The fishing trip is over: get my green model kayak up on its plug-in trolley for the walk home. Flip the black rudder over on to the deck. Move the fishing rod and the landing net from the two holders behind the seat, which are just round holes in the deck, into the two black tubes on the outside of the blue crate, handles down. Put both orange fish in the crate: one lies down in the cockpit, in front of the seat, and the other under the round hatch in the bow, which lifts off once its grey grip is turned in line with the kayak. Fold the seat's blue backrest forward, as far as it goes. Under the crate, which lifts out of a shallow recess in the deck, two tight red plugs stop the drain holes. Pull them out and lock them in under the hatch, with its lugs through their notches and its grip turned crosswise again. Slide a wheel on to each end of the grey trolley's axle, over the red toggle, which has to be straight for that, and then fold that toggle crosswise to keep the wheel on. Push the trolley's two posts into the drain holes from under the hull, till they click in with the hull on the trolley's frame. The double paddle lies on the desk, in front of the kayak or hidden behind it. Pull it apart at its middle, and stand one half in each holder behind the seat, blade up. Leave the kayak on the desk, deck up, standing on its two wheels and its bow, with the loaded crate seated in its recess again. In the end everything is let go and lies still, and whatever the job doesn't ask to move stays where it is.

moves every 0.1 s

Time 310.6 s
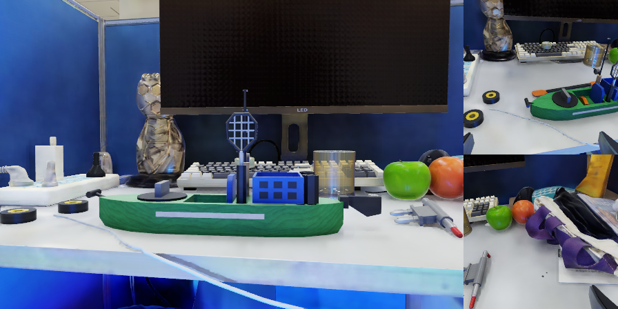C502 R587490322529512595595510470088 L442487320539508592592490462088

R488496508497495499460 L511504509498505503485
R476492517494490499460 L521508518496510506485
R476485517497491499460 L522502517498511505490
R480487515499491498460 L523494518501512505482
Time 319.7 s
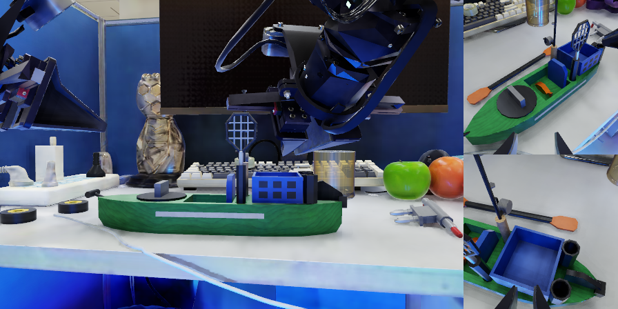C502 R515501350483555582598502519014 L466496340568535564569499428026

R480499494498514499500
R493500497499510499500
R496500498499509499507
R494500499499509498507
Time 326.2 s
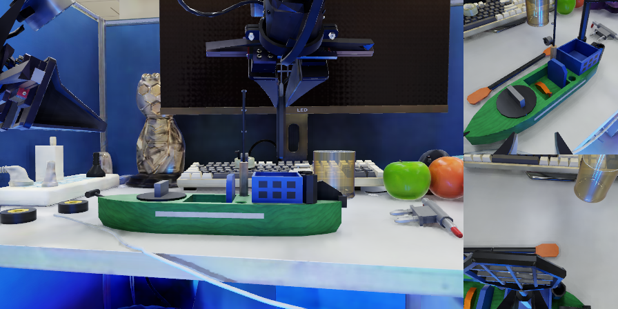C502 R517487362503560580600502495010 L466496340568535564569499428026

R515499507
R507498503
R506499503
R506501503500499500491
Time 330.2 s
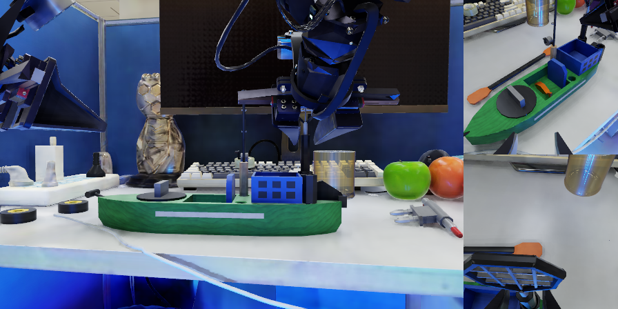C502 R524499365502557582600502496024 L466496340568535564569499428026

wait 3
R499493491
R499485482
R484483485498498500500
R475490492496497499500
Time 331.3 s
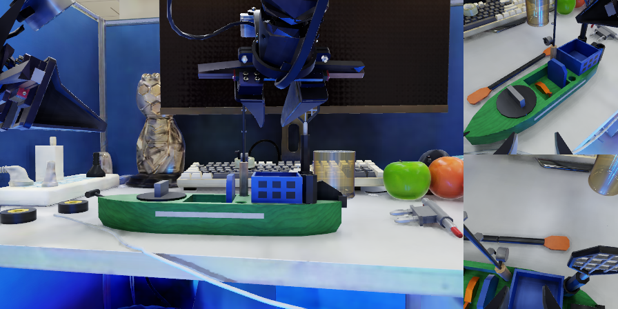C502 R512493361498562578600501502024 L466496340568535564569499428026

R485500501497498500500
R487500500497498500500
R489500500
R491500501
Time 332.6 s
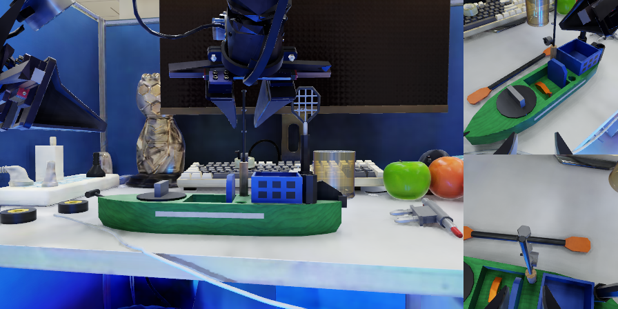C502 R505494363496566575600500505024 L466496340568535564569499428026

R498512512
R498508511501500502500
R497503508
R498502507
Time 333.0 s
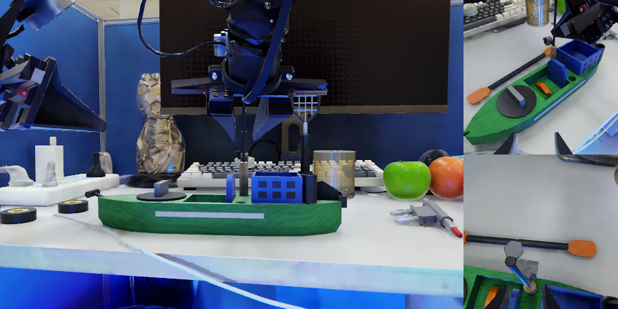C502 R505498366495566575600502505024 L466496340568535564569499428026

R499504506
R499505507
R499504507
R498504507
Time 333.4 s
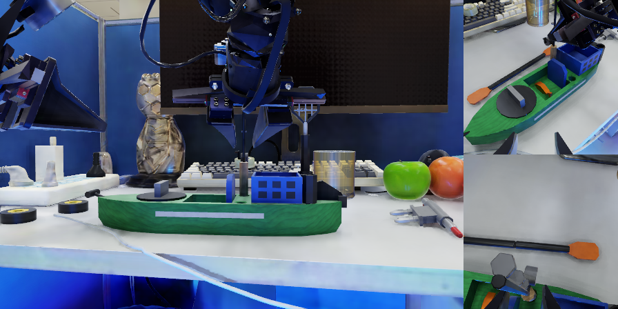C502 R505500368495566575600502505024 L466496340568535564569499428026

R498502506
R499501504500500500494
R499499502500500500494
R500499501500500500488
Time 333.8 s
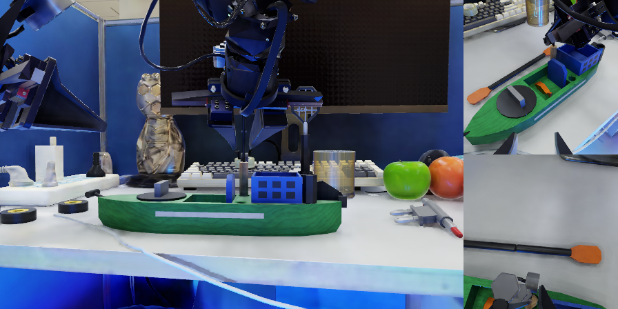C502 R504500369495566575600502505017 L466496340568535564569499428026

R500500500500500500490
R500500500500500500492
R501500500500500500495
R500500500500500500495
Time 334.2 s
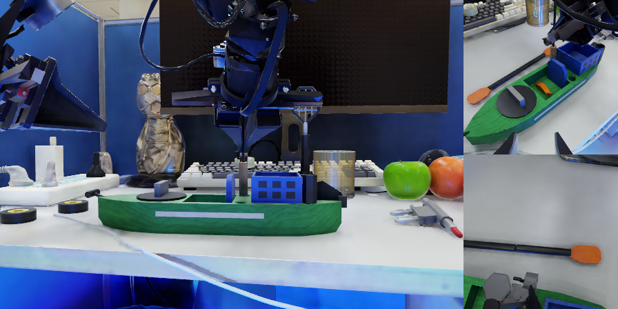C502 R504500369495566575600502505004 L466496340568535564569499428026

hold
hold
hold
R500500500500499500504
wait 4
R500484500
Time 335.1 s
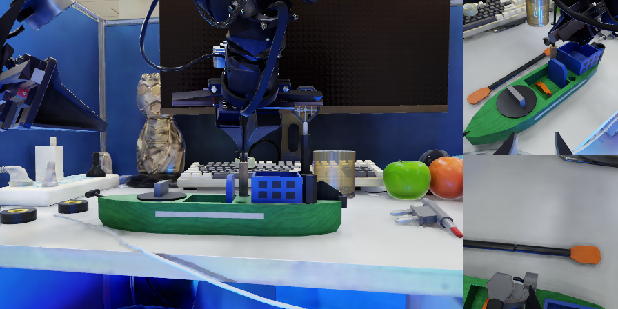C502 R504500369495566575600501505003 L466496340568535564569499428026

R500467500
R500455500
R501453500
R503459496
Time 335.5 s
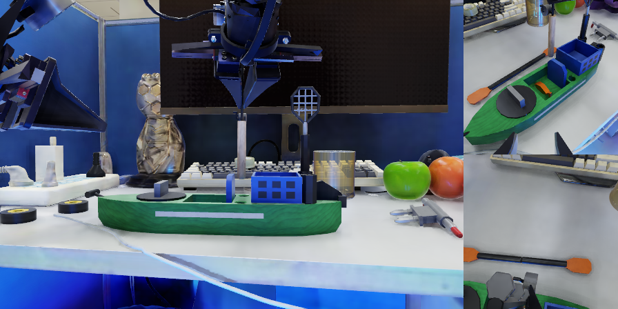C502 R504485370494565576600502506003 L466496340568535564569499428026

R506465492500501499500
R512479482
R517491474
R522498472500502498500
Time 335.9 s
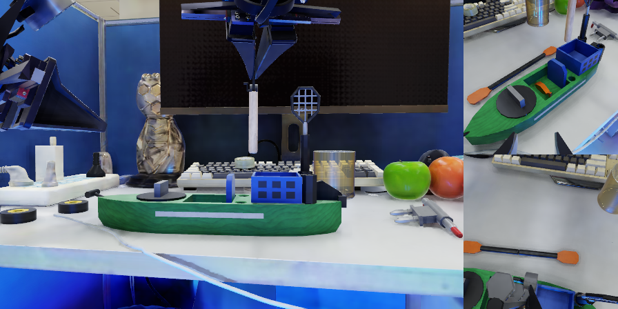C502 R508478363494566575600502506003 L466496340568535564569499428026

R521499475
R515498484
R516499491
R517501494
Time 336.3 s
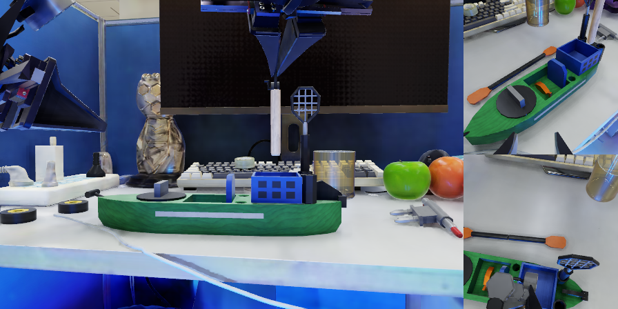C502 R514479357495566575600501505003 L466496340568535564569499428026

R518500496
R513499497
R510500498
R508501500
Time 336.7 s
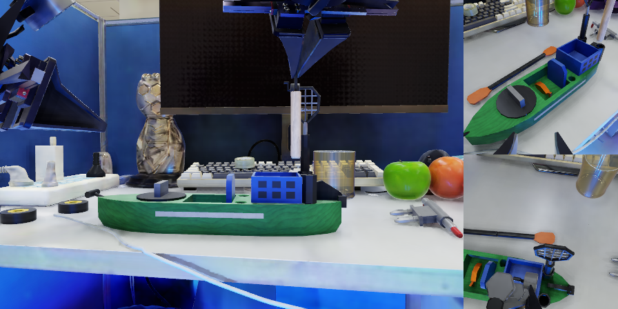C502 R519480355496566575600501504003 L466496340568535564569499428026

R508502501
R507502501
R507502501
R506501501
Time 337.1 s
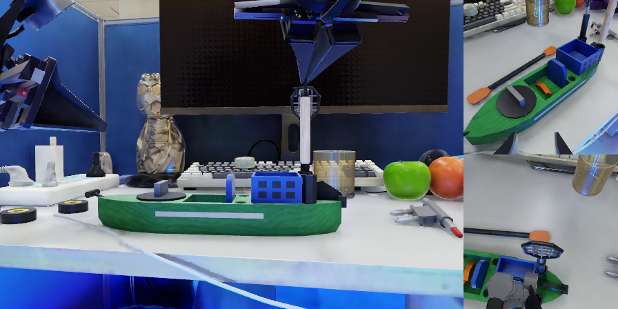C502 R522481355496566575600501504003 L466496340568535564569499428026

R504500501
R502498501
R501498500
R501498500
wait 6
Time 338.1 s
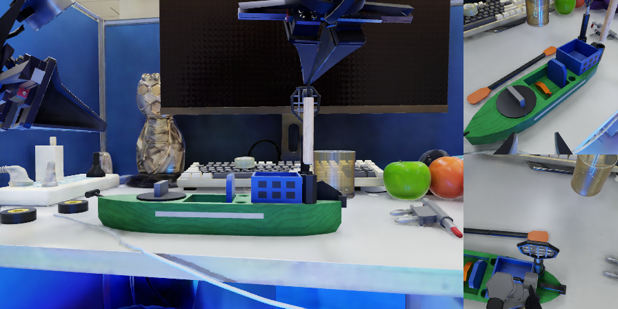C502 R522481355496566575600502505003 L466496340568535564569499428026

R500504501501501500490
R501508501
R500507501
R500503501
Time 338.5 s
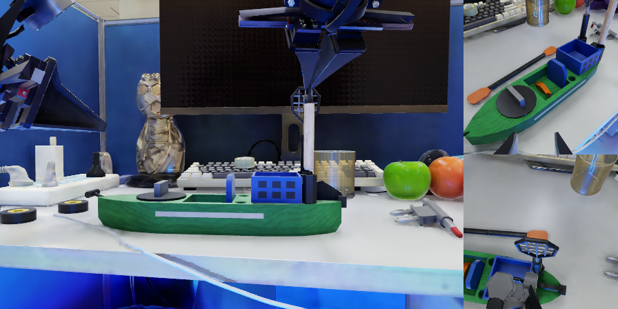C502 R523483355496565576600502504003 L466496340568535564569499428026

hold
R500505500
R500508500
R500509500
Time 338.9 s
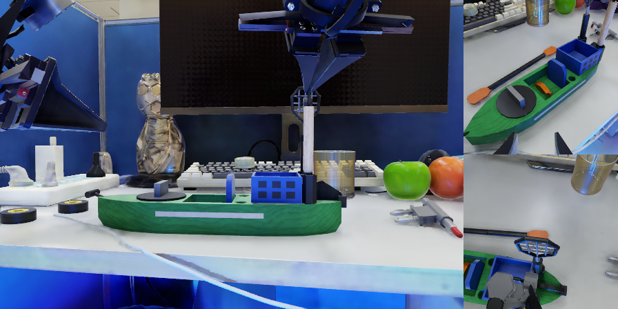C502 R523484355496565576600502504003 L466496340568535564569499428026

R500509501
R500509501
R500509501
R500506501
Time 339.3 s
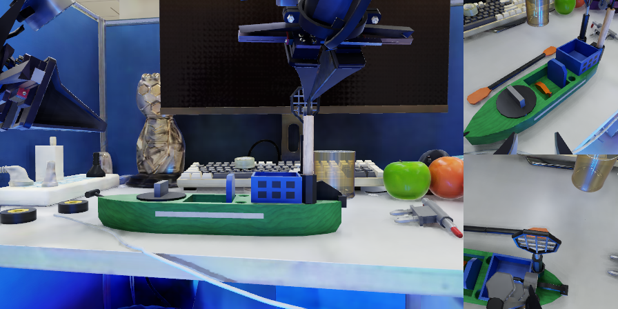C502 R523486355496565576600502504003 L466496340568535564569499428026

R500503501
hold
R500502501
R500502501
R500502500
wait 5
R500509500 L504503508493492503500
R501516500 L509507515487484507500
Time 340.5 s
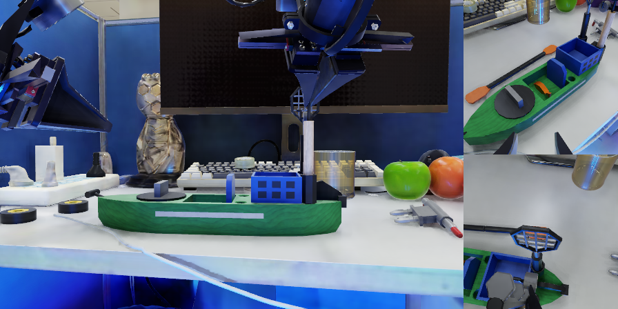C502 R523489355496565576600501504003 L468496341565539565572497430026

R500512500500499499522 L509510521483478509500
R500504501500500500522 L506513520481476509500
R500500501500500500516 L505513519481476509500
L506513519481476509500
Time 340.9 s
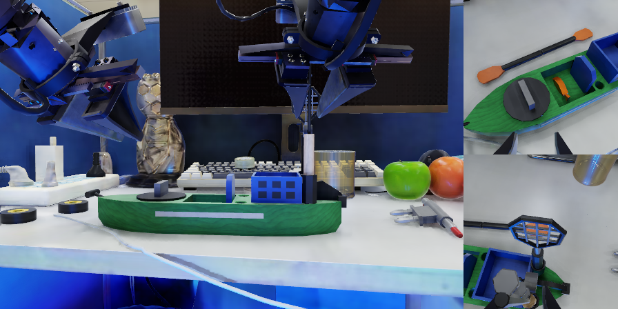C502 R523491355496565576600501504024 L473499349541560569588494453026

R501492492 L506513518481476509500
R501484483 L505513517481476510500
R498487471501495500500 L504513516481475510500
R495497465502491500500 L504513515481475510500
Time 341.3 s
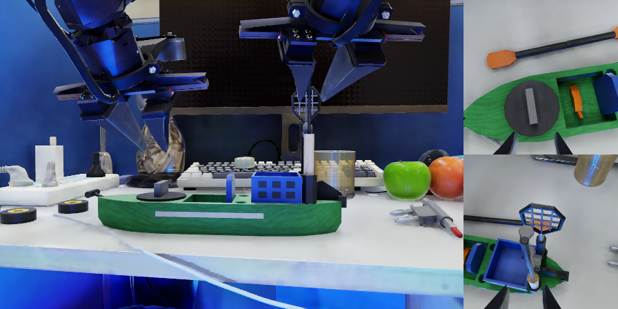C502 R522487348493564577600501508024 L478502357515578561598497480026

R491510459503486500495 L499510507488484507500
R487514457504483501495 L494506499495492504500
R485515456504481502494 L494501498499497503500
R483515455504480502500 L496499500
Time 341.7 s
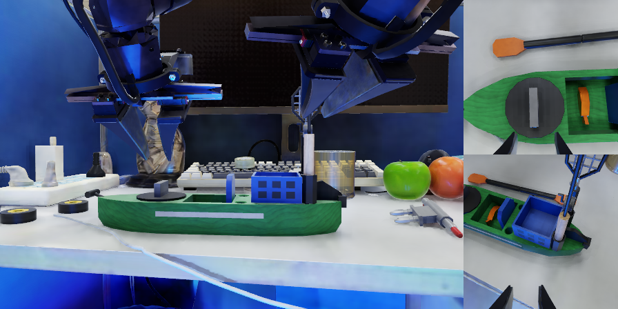C502 R519493331477560576596501528018 L478504357506583556599500489026

R488508472503487502500 L497499500
R493502490502494501500 L497499500
R497498500 L497499500
R498500499 L497499501
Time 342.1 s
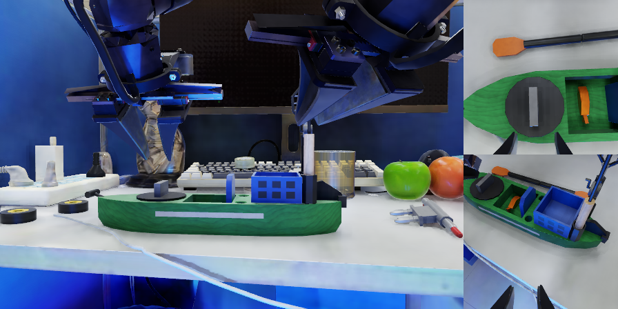C502 R517494327471558576594501535017 L478504357506583556599500489026

L497499501
L497499501
L496499500
L497499500
L497500500
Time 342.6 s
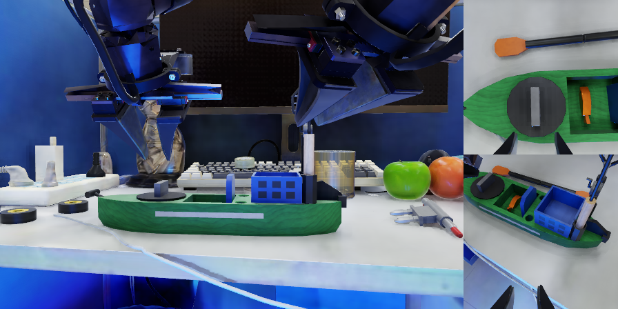C502 R516494327470558576593501536017 L478504357505583556599501489026

L498499501
L498499501
L498499501
L498500500
L498500500
L498500500
L498500500
L498500500
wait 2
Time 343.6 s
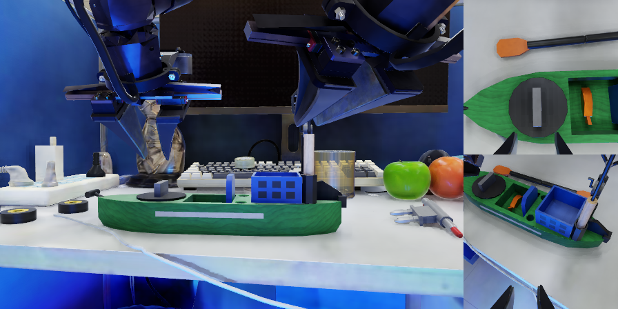C502 R516494326470558576593501536017 L478504357504583556599502490026

hold
hold
L500508505500499499500
L501515509
L501518511
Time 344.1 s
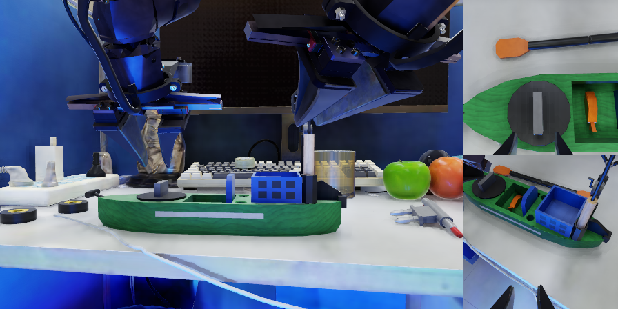C502 R516494326470558576593501536017 L478506359504583556600502491026

L501515510
L502508506500500498500
L502507505
L503507504
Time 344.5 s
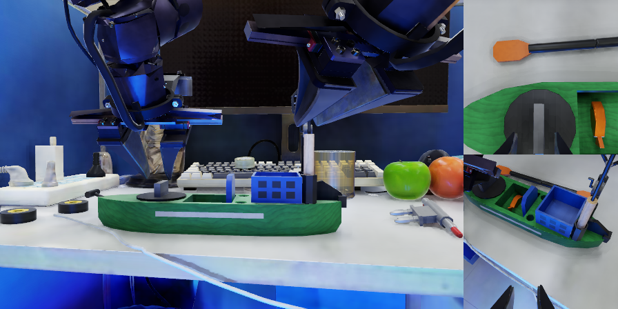C502 R516494326470558576593501536017 L478511362503583556600501492026

L502509504
L502508504
L502508504
L502508504
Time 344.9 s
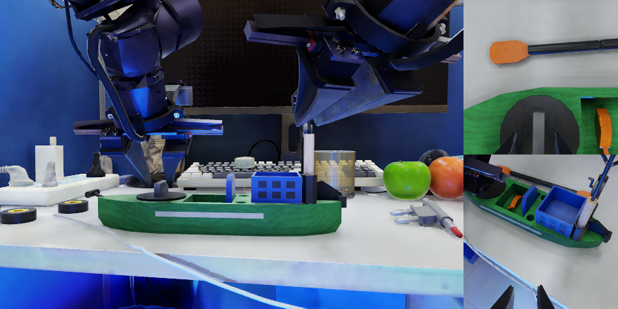C502 R516494326470558576593501536017 L478513363503583556600501493026

L502506503
L502503502499501499474
L502501500499501499474
L502501500500501499487
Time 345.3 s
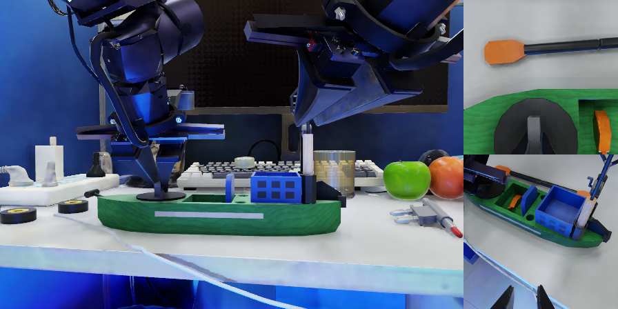C502 R516494326470558576593501536017 L478515363504583556600500492008

L499501501500501500493
L500500501500501500493
L500500500500501500493
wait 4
L500500500500509500493
L501500500500517500493
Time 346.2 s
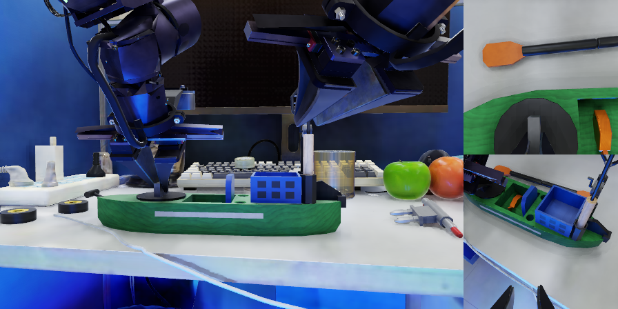C502 R516494326470558576593501536017 L478515363507583556599501486008

L502500499500522500493
L502500499500523500493
L503500499500524500493
L503500499500524500493
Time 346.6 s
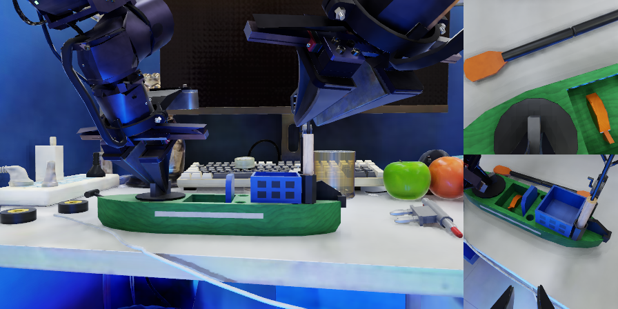C502 R516494326470558576593501536017 L478515364520583552593500464008

L503500499500525500493
L503500499500525500493
L503501498500525500493
L503501498500524500493
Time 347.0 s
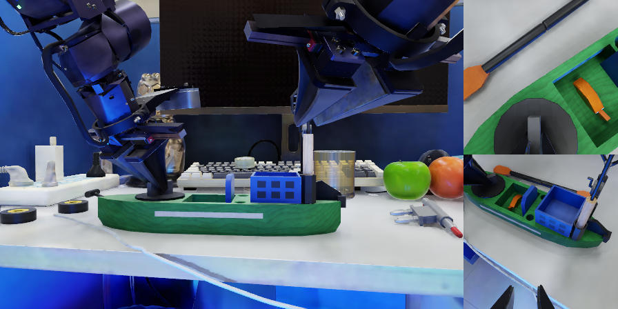C502 R516494326470558576593501536017 L478515363536583543577500436008

L503500498500524500493
L503500498500524500493
L503501498500525500493
L502501498500525500493
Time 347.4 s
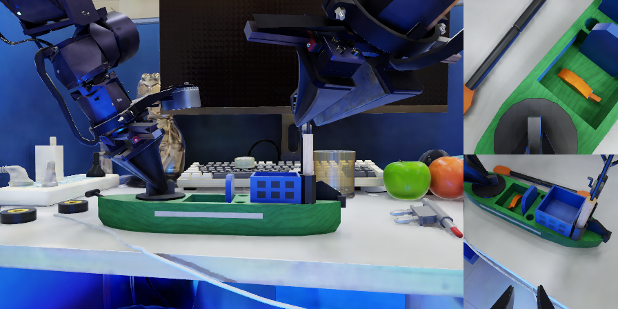C502 R516494326470558576593501536017 L478515364546583531555500417008

L502500498500524500493
L502501497500524500493
L502501496500524500493
L502500496500525499493
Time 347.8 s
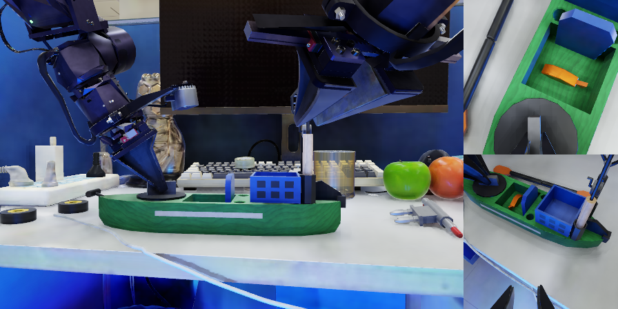C502 R516494326470558576593501536017 L478515364553583517530500405008

L501500496500525499493
L501500496499525499493
L501500496499524500493
L501500495500524499493
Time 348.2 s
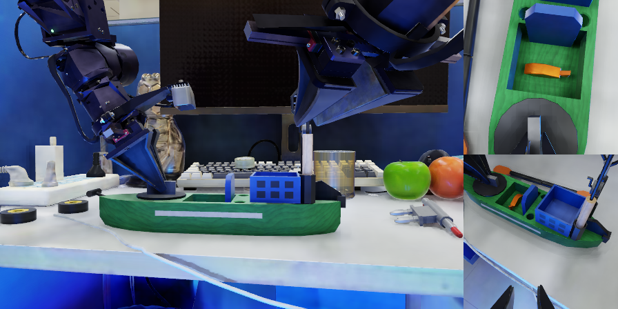C502 R516494326470558576593501536017 L478515364555583500501500400008

L502500495500516499493
L501500495499508498493
L501500496498502499493
L501500496
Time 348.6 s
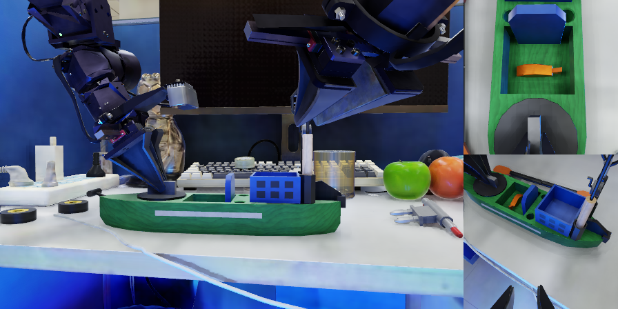C502 R516494326470558576593501536017 L478515364555583496491501400008

L501500496
L501500496
L501500496
L501500496
L501500496
L501500497
L502500497
